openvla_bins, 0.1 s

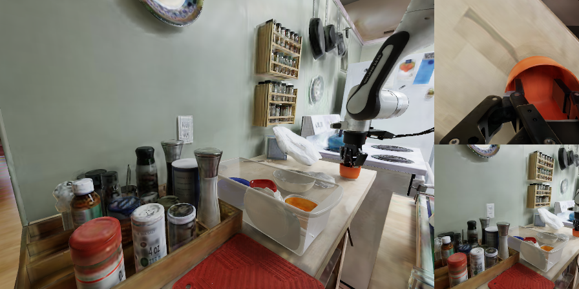R 569 108 741, 2 98 20, -9 20 -98, 38. Camera 288, 1 -98 -20

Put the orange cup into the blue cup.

127 109 124 128 128 128 227
